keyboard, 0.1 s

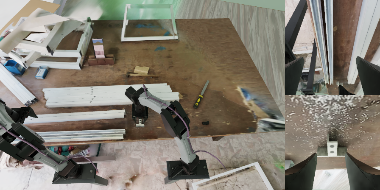R -10 943 399, 0 100 -1, 100 0 -2, 46. L -578 800 314, -1 100 1, -4 -1 100, 85. Camera 978, 1 85 53, 100 -1 0

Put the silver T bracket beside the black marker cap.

R> f4
